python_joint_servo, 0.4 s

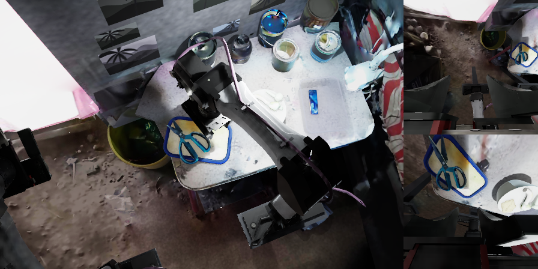R joints 18 96 79 -70 -3 2, 258 -136 121, 3 6 -100, 27 -96 -4, 47. L joints 11 85 111 -87 5 11, 273 276 311, 49 0 -87, -1 -100 -1, 87. Camera 48 -14 1051, 22 -9 -97, -37 -93 0
right.servo_j([0.314, 1.675, 1.375, -1.224, -0.044, 0.040])
right.gripper.move(0.047)
left.servo_j([0.193, 1.478, 1.931, -1.523, 0.093, 0.187])
left.gripper.move(0.087)

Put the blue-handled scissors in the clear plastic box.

right.servo_j([0.445, 1.746, 1.369, -1.120, -0.028, 0.110])
right.gripper.move(0.048)
